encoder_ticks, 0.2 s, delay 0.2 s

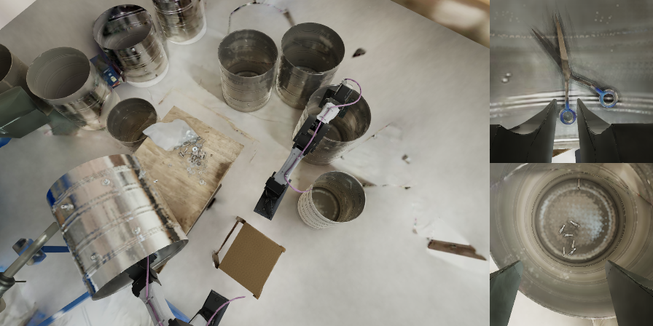R joints -99 129 98 -19 -5 -5, -73 -861 43, -2 -65 -76, -100 3 0, 86. L joints -15 89 54 -13 10 9, 366 189 85, 59 -33 -74, -47 -88 2, 20. Camera -9 -16 1324, 14 -27 -95, -88 -48 0
925,3510,3162,1830,1996,1988,86,1878,3064,2660,1899,2157,2150,20

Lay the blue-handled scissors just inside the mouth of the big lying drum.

925,3510,3162,1830,1996,1988,87,1925,2821,2533,1902,2207,2164,46
